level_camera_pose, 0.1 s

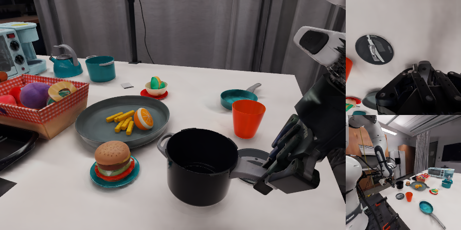R 129 252 241, -36 92 17, -41 0 -91, 24. Camera 339, -1 50 87, 100 2 0
R532563310464592517459500409024

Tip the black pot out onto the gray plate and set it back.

R533563311464592517459501409000
